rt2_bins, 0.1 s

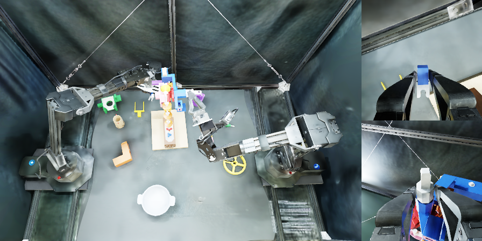R 157 -57 385, 88 32 36, 37 2 -93, 24. L 359 107 69, 25 -8 -97, -32 -95 -1, 15. Camera -251 -6 1043, 43 -2 -90, -2 -100 2

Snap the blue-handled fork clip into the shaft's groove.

0 128 128 128 128 128 128 178 124 132 140 119 125 125 255
